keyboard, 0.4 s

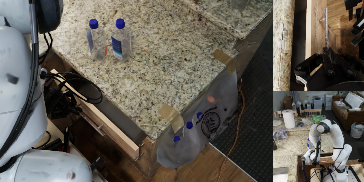R -226 934 456, 66 75 1, -59 53 -61, 13. Camera 854, 0 86 50, 100 0 0

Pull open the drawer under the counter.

> a12 s12 k1 x12
